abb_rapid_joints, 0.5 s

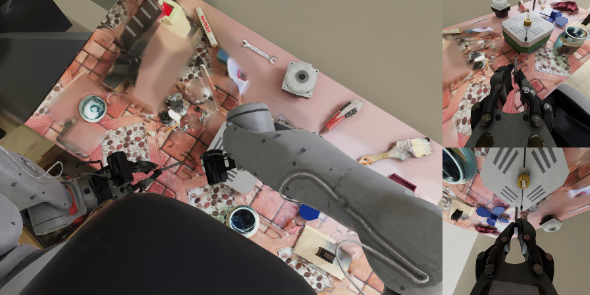R joints 17 -94 -41 -87 -27 -38 48, 361 1 144, 12 -12 -98, 68 74 -1, 7. L joints 59 -32 27 -97 27 33 57, 195 190 69, 77 -54 -34, -58 -82 0, 7. Camera 198 8 1078, 13 8 -99, 54 -84 0
T_ROB_R: MoveAbsJ [16.6,-93.6,-41.3,-86.8,-27.2,-38.2,47.5], vmax, fine, tool0;
T_ROB_R: g_MoveTo 6.6;
T_ROB_L: MoveAbsJ [58.6,-32.5,26.6,-96.8,26.6,33.2,56.5], vmax, fine, tool0;
T_ROB_L: g_MoveTo 6.6;

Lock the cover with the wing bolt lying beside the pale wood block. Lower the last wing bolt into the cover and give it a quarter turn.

T_ROB_R: MoveAbsJ [16.1,-95.1,-41.6,-85.1,-27.0,-38.9,48.1], vmax, fine, tool0;
T_ROB_R: g_MoveTo 0.0;
T_ROB_L: g_MoveTo 0.0;
